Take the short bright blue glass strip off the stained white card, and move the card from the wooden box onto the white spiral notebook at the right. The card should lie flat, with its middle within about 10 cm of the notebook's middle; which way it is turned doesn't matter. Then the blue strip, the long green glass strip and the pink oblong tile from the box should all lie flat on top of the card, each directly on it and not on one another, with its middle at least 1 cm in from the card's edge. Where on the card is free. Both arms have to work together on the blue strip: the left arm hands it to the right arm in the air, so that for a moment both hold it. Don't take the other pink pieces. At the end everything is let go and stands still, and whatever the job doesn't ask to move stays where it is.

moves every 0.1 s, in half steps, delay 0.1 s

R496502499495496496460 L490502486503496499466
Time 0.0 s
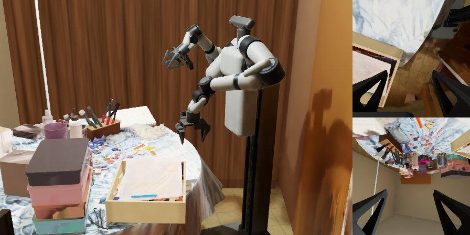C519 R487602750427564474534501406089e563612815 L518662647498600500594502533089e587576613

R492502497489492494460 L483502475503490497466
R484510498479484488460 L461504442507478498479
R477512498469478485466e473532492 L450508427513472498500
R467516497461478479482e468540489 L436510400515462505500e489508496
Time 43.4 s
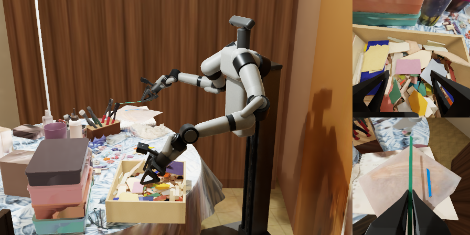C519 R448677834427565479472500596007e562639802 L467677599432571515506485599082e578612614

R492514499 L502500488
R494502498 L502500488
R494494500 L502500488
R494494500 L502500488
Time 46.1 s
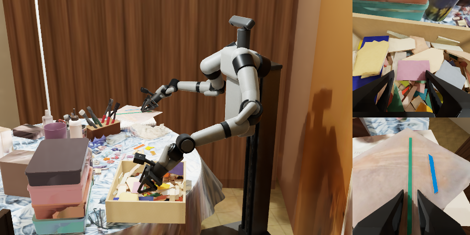C519 R447691835426565481475499597025e559641800 L464687597431572512504487599057e572617618

L500502511503502499490
L500502511503502499490
L500504511503502499490
L500502511503502499490
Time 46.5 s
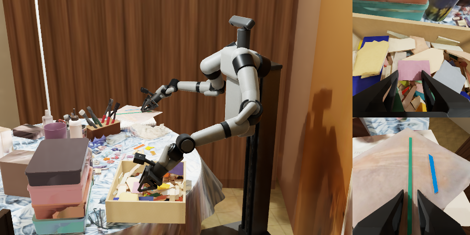C519 R447691835426565481475499597025e559642800 L464687597431572512504487599044e572617618

L501502509502502501490
L501504509502502501490
L500502506503502499490
L500502506503502499490
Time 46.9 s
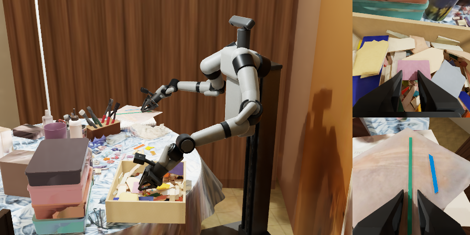C519 R447691835426565481475499597025e559642800 L464687598431572512504487599027e572617618

L499502508502502501490
L501504509502502501490
L501502509503502499492
L500500506502502501494
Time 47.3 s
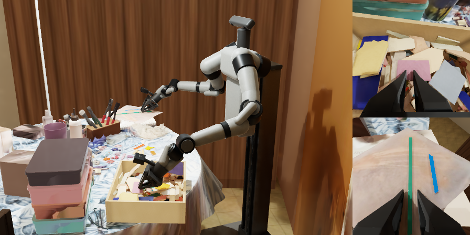C519 R447691835426565481475499597025e559642800 L464687598431572512504487599010e572618618

L500502506502502501495
L501502509503502499495
L499500508
L499502508
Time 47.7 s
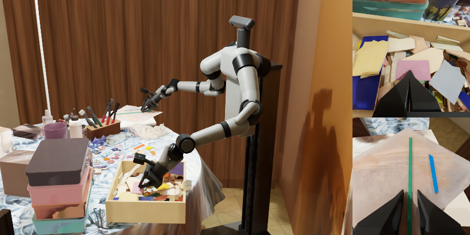C519 R447691835426565481475499597025e559642800 L464687598431572512504487599000e572617618

L501504509
L501504509502502501505
L501504509
L502502507
L500500506
L500502506
L500502506
L500500506
L500500506
L500502506
L500502506
L500500506
L500500506
L500500506
L501488504
L499478502
L499482502501502498540
L501492503501500498540
L499494504502500501540
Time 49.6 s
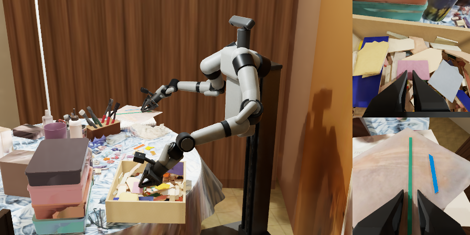C519 R447691835426565481475499597025e559642800 L464686598432572512504487599020e573617618

L501498504502502501540
L501498503502502501540
L501498503500500500526
L502500501500500500510
